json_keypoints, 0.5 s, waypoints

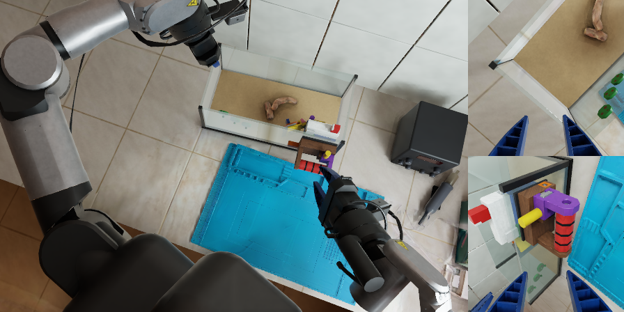R 401 -11 173, 44 61 -66, -64 -29 -71, 38. L 461 356 210, 17 -15 -97, -34 -94 8, 34. Camera 127 12 1055, 21 17 -96, 64 -77 0
{"right": {"points": [348.0, -85.0, 252.1, 419.3, -2.8, 193.8, 382.1, -19.9, 152.9]}, "left": {"points": [440.2, 374.1, 327.3, 451.4, 331.2, 212.6, 469.9, 381.5, 208.1]}}

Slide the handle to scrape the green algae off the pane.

{"right": {"points": [360.3, -68.4, 197.1, 431.7, 13.8, 138.9, 394.2, -3.3, 97.8]}, "left": {"points": [439.5, 373.7, 327.3, 450.6, 330.7, 212.6, 469.1, 381.2, 208.2]}}
